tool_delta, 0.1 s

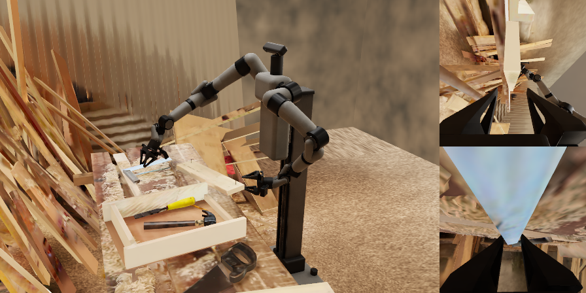R -386 805 1946, -47 81 -34, 64 5 -76, 30. L 116 838 1798, -100 0 5, 0 -100 0, 55. Camera 852, 0 34 94, 100 0 0

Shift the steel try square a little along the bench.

R504509509497500500470 L500500500500500500501
